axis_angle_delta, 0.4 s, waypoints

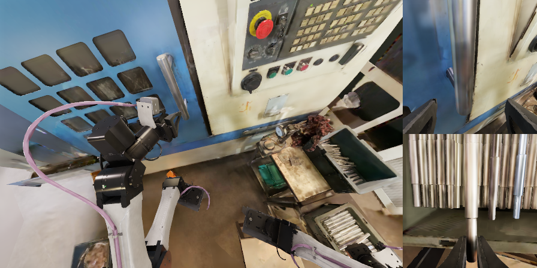R 30 -535 105, 24 -15 -96, -72 -69 -7, 9. L 229 231 551, 95 -6 -32, -2 -99 13, 59. Camera 55 -6 890, 35 29 -89, 33 -93 -17

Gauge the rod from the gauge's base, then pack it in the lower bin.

right position: -6.2 -7.9 -0.1; rotation: -0.91 -0.35 -0.20 9.6; gripper: 0.0
left position: 0.0 0.0 0.0; rotation: 0.53 -0.41 -0.74 0.4; gripper: 6.0
